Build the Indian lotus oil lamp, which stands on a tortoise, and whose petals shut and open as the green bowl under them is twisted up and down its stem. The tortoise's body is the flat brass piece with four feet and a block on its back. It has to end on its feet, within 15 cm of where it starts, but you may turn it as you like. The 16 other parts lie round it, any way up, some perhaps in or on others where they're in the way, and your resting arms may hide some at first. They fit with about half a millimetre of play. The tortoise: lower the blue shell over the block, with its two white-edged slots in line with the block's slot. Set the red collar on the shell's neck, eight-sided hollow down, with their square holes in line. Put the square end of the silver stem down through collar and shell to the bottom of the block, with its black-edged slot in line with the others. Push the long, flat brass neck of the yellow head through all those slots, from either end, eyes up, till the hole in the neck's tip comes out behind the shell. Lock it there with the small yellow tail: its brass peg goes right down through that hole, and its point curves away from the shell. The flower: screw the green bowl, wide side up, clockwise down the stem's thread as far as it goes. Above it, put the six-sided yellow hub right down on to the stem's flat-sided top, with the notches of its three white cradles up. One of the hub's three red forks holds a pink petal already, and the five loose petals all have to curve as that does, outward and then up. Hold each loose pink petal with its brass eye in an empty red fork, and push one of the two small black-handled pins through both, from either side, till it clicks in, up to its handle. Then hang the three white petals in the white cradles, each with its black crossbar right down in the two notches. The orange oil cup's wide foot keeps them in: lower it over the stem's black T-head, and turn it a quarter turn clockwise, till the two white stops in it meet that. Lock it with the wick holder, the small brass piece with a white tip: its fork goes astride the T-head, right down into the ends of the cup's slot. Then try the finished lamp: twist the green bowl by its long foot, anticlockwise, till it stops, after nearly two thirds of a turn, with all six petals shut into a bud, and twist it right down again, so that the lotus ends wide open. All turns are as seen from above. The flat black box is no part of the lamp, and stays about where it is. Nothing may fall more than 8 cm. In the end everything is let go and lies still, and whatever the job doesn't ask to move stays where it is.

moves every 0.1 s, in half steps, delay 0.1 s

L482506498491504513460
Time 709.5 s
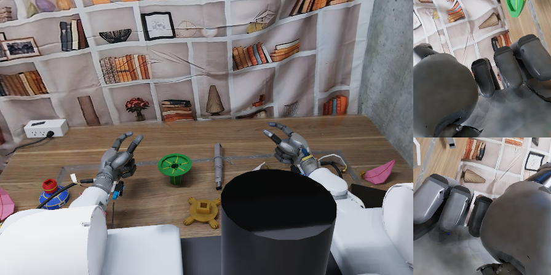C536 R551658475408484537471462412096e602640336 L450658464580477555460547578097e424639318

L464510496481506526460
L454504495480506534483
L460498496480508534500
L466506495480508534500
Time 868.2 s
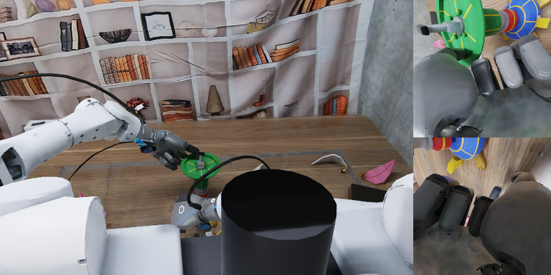C536 R491693402512593534589505455025e607627354 L500658444587534464494579562004e410597356

hold
hold
hold
L500502500500500500527
L500502500500500500527
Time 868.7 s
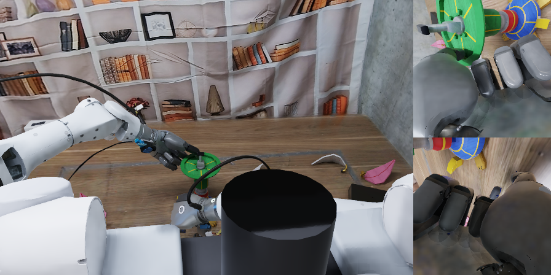C536 R491693402512593534589505455025e607627354 L500658444587534464495579561006e410597356

L500502500500500500517
hold
hold
hold
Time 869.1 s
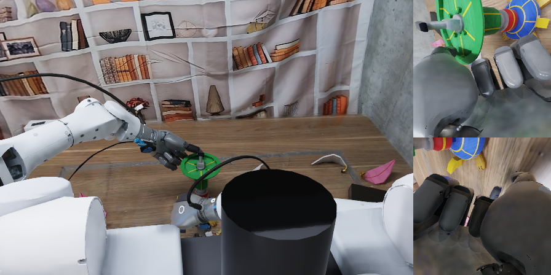C536 R491693402512593534589505455025e607627354 L499658444587534464495579561025e410597356

hold
L490498503
L479494508
L469492513
L462490514
L473494509
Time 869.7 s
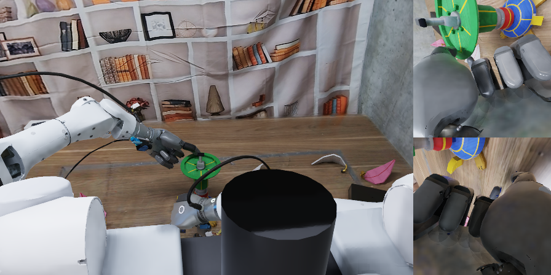C536 R491693402512593534589505455025e607627354 L496657446587534464495579561025e410597356

L479492508
L481490508
L479488510
L481490508
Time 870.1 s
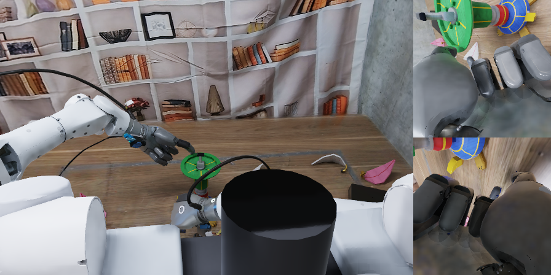C536 R491693402512593534589505455025e607627354 L492655447587534464495579561025e409596356

L483492506
L483492506
L483492506
L485492507
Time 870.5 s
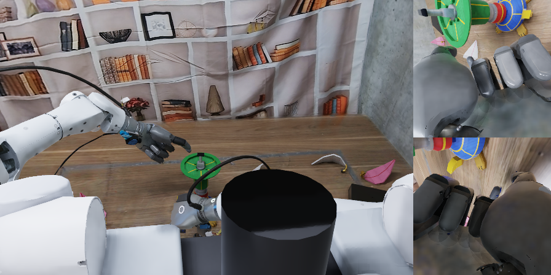C536 R491693402512593534589505455025e607627354 L489654448587534464495579561025e409595356

L489496505
L494498501
hold
hold
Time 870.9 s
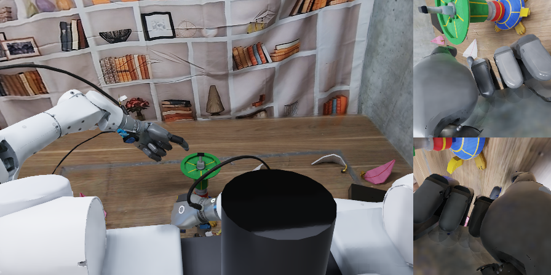C536 R491693402512593534589505455025e608627354 L488653449587534464495579561025e408594356

hold
R527492511493504507540 L482502476504498504535
R554486522485510513540 L466506454509498507535
R571482535485514513518 L458510441509498507516
R538484522493508507500 L478506460
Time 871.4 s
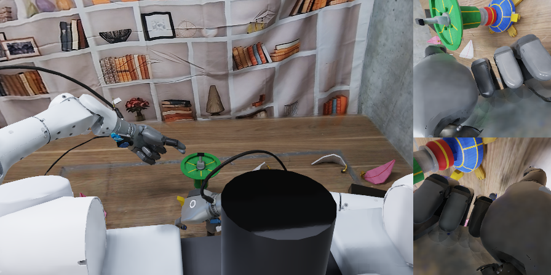C536 R498692405508596527587506451062e613624353 L483654444586539467491576565058e403593350

R528486519491506507500 L480510460508498505500
R531484515485508513500 L473514451513496507500
R549484533485512513500 L460520438513496507500
R532490523491508507500 L478514456508498505500
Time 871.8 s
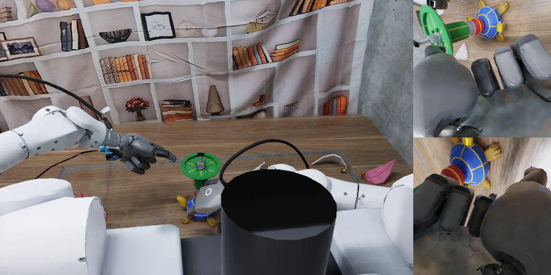C536 R505688408502599517583508445063e619618351 L476657436585545472486570570059e396592338

R528488523491508507500 L484518456512496505500
R530482521485510513500 L481524448519494506500
R543482534485514513500 L473534433519494508500
R543480536480516514500 L481538434521490506500
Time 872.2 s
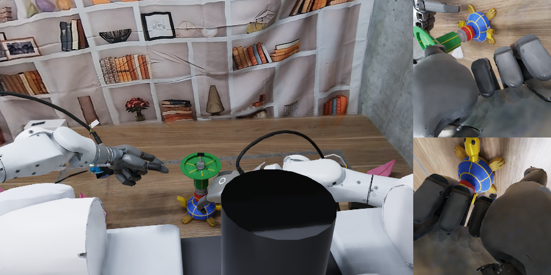C536 R511686412495600507579508439063e623614350 L471660427583552482479560577059e391589325

R544476539476516518500 L488536438527488507500
R544474545476518520500 L500540442528486505500
R542474544476520520500 L509542449528484503500
R532476539474518519500 L520548458532478503500e508548442
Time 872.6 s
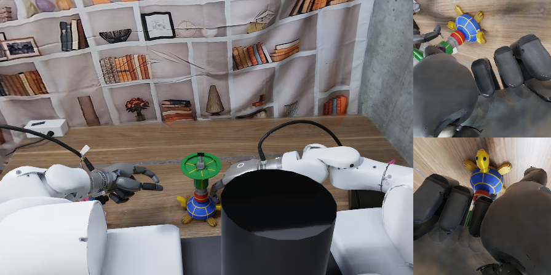C536 R519681418480597490570507429063e626610350 L468665420582558500470543585059e389590312

R526476539474518517500 L528556457532476503500e513564451
R522476538474518517500 L544554462528476501500
R516476536476518520500 L548548479524476500500
R511478535476518520500 L554536501524476500500
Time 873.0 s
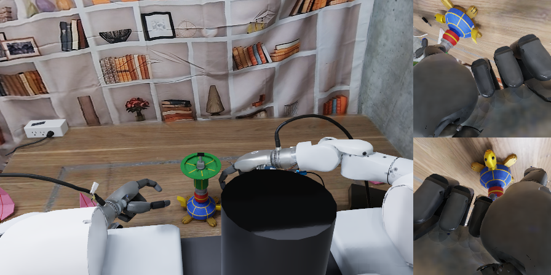C536 R523675424464590474560501420063e626609351 L473672416577558528454519587059e393603304

R507478533474518519500 L559536512522476500500
R501480528476516518500 L562534524520478502500
R497484526480514516500 L565532531518482502500
R496486520483512512500 L557524532514484501500e586588503
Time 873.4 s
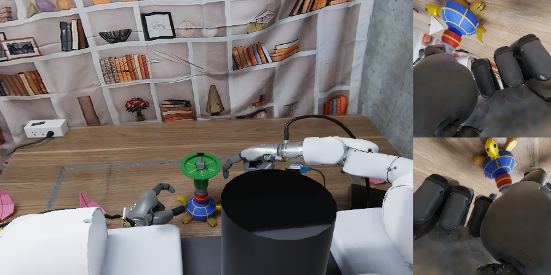C536 R524671430448578464550493414063e624610353 L484678420569553550440503580059e404625302

R490484521480514514500 L530516517506492501500e555552491
R483480524476516520500 L508510503
R476480524474516521500 L494504501
R476486522474516517500
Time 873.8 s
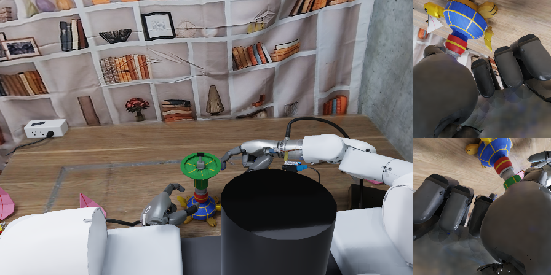C536 R521666434435564459542485411063e622613354 L490681423566551555436499577059e414635302

R483492512483510510500
R483496506489506507500 Le509508487
R479496506491506507500 Le512508485
R479496504491506505500 L496502500
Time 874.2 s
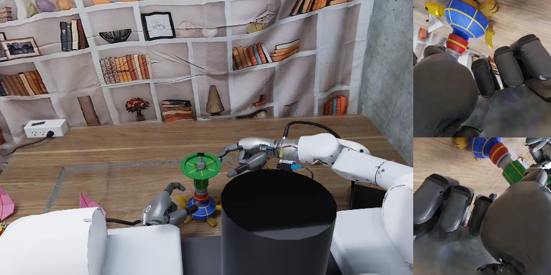C536 R517664437427553457537478410063e620615355 L490680423566550555437498577059e415635301

R484496502493504505500
R482494502495504506500
R484496502493504505500
R486496501493504505500
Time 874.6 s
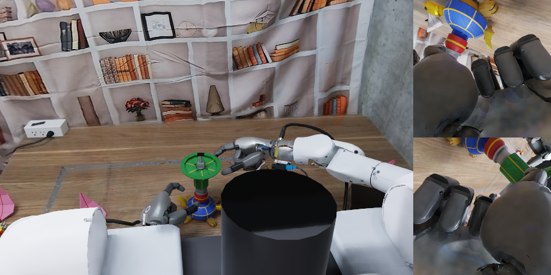C536 R513663438424549457535475410064e618616355 L490680423566550556436499577059e415636300

R484496500495502506500 Le511508487
R488498501 Le509508487
R496500502
hold
